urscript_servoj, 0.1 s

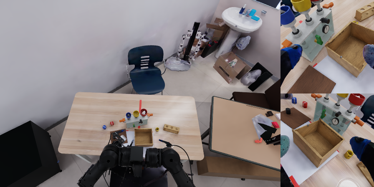R joints -63 31 8 114 -12 17 38, 129 -105 196, 68 69 -23, 73 -64 24, 93. L joints 45 -38 6 119 -6 -12 -10, 198 91 190, 74 -60 -30, -66 -73 -17, 93. Camera -161 -4 1321, 54 1 -84, 4 -100 1
servoj([-1.1042, 0.5458, 0.1359, 1.9867, -0.2169, 0.3036, 0.6617]) # right
rq_move(0) # right
servoj([0.7822, -0.6612, 0.1108, 2.0799, -0.0971, -0.2027, -0.1775]) # left
rq_move(0) # left

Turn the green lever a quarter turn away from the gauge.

servoj([0.7964, -0.6656, 0.0729, 2.1179, -0.1509, -0.1985, -0.1147]) # left
rq_move(109) # left
